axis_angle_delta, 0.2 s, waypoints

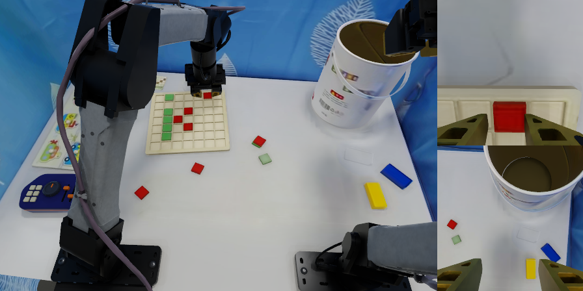R 274 -270 301, 45 1 -90, 0 -100 -2, 43. L 452 70 21, 19 3 -98, 10 -99 -1, 26. Camera -81 6 554, 55 3 -83, 4 -100 -1

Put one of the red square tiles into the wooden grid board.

right position: 0.0 0.0 0.0; gripper: 4.5
left position: 0.4 -0.1 1.4; rotation: -0.34 -0.94 0.02 1.6; gripper: 3.1
